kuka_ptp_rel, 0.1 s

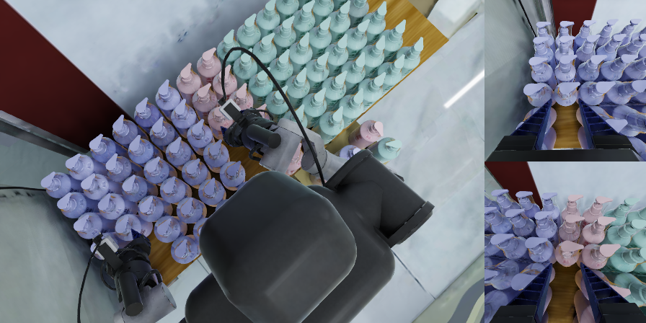R joints 4 -21 17 -137 -2 78 -69, 361 -193 235, 69 6 -72, 9 -100 0, 57. L joints 24 21 -2 -145 13 66 80, 313 255 240, 71 -5 -71, -7 -100 1, 56. Camera 119 -17 1230, 12 -12 -99, -69 -72 0

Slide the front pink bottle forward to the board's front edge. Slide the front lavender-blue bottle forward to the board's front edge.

R: PTP_REL {A1 -0.04, A2 -0.17, A3 0.06, A4 0.00, A5 -0.01, A6 -0.01, A7 0.20}
R: GRIP(56.3)
L: PTP_REL {A1 0.36, A2 -0.23, A3 -0.38, A4 0.04, A5 -0.47, A6 -0.25, A7 0.02}
